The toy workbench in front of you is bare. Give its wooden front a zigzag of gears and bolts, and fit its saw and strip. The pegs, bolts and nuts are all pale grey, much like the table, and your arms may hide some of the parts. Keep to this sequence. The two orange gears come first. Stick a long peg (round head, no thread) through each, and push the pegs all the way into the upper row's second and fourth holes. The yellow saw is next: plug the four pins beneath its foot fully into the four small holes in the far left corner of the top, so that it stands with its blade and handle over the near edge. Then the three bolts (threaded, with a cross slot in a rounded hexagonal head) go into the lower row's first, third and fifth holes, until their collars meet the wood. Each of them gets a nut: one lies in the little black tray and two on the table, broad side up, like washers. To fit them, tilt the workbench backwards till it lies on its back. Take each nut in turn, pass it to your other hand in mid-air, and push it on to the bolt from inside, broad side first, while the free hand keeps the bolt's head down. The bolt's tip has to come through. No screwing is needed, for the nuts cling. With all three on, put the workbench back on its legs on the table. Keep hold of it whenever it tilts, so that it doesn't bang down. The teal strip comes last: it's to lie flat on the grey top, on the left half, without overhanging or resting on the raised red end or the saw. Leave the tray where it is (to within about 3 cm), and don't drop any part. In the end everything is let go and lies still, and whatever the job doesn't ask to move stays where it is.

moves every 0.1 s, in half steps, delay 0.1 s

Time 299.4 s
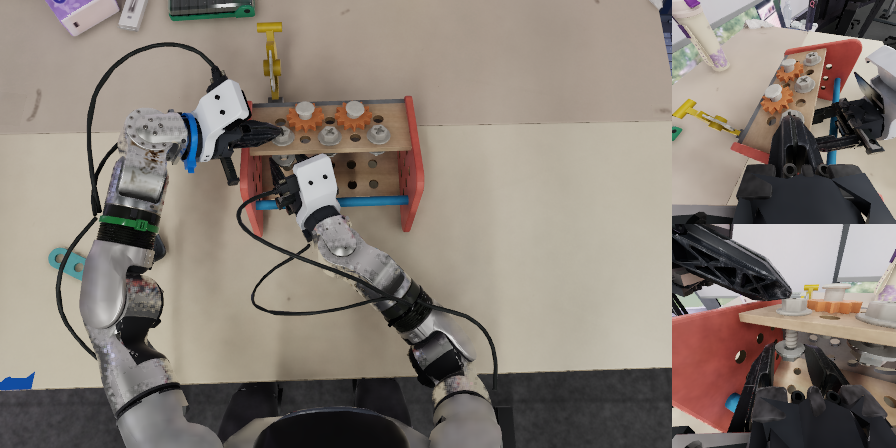C574 R483683327452523585588515545032e538681258 L483670330581551530535500406000e443648270

hold
hold
R500502502
R501504504
R501502504
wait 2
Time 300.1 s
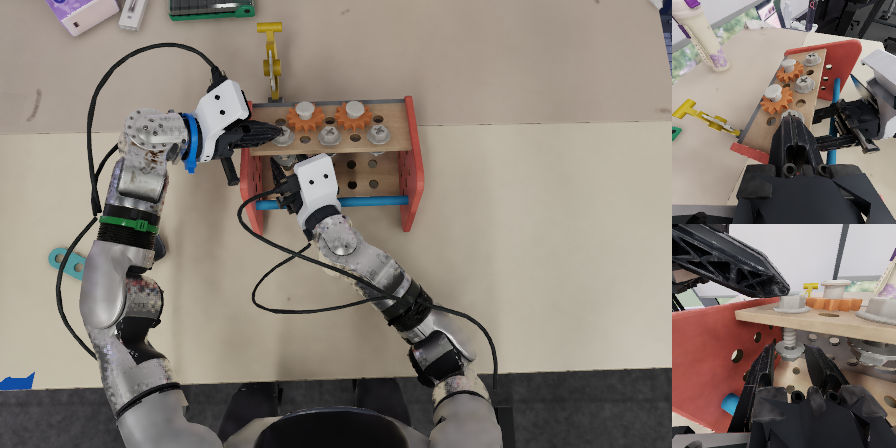C574 R483684328453524585588515545032e538681258 L483670330581550530535500406000e443648270

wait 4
R500496498
R501496496
R501496496
hold
R502504498
R502504498
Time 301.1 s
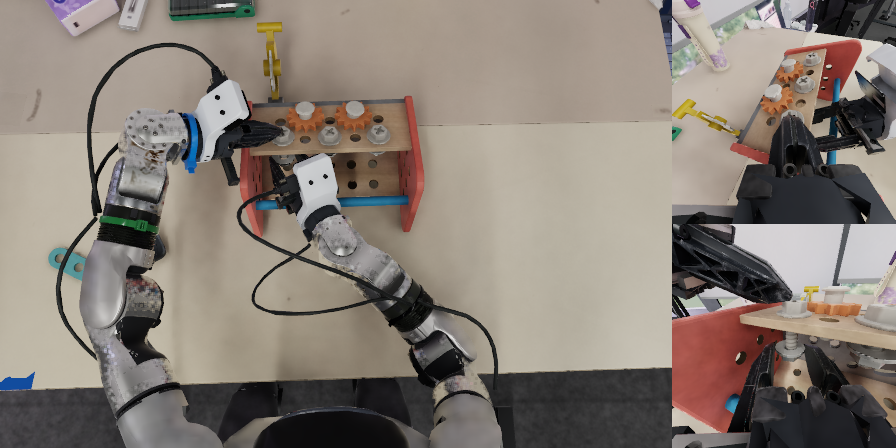C574 R483683327452523585588515546032e538681258 L483670330581550530535500406000e443648270

R502504498
hold
hold
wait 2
R500498502500502498490
R500496502
